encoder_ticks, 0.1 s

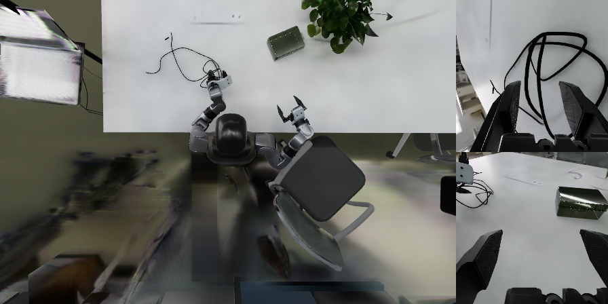R joints 18 -21 -60 -37 26 37 73, 188 -256 162, 85 45 -27, 48 -88 4, 82. L joints -34 8 -36 -8 102 62 -81, 339 93 71, 72 15 -68, -63 -28 -73, 40. Camera -4 17 1333, -3 0 -100, 0 -100 0
2258,1811,1367,1632,2340,2473,2875,82,1660,2138,1639,1953,3204,2756,1130,40

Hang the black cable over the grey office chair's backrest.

2183,1788,1531,1646,2254,2379,2870,78,1700,2201,1638,1794,3149,2715,1093,41
